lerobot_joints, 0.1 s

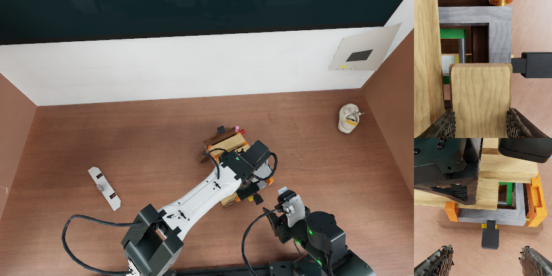R joints 23 18 27 -44 -3 -1, 183 -161 189, 73 36 -58, 44 -90 -1, 50. L joints -51 113 94 -57 4 16, 269 -93 137, 10 -24 -97, -92 -39 0, 38. Camera 57 43 865, 48 -3 -88, -7 -100 -1
{"right_j1.pos": 23.4, "right_j2.pos": 18.2, "right_j3.pos": 27.3, "right_j4.pos": -44.3, "right_j5.pos": -3.0, "right_j6.pos": -1.3, "right_grip.pos": 55, "left_j1.pos": -50.5, "left_j2.pos": 113.2, "left_j3.pos": 94.0, "left_j4.pos": -57.0, "left_j5.pos": 4.3, "left_j6.pos": 15.8, "left_grip.pos": 42}

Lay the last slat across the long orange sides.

{"right_j1.pos": 23.4, "right_j2.pos": 18.2, "right_j3.pos": 27.3, "right_j4.pos": -44.3, "right_j5.pos": -3.0, "right_j6.pos": -1.3, "right_grip.pos": 55, "left_j1.pos": -51.0, "left_j2.pos": 114.9, "left_j3.pos": 96.9, "left_j4.pos": -56.8, "left_j5.pos": 4.1, "left_j6.pos": 15.2, "left_grip.pos": 0}
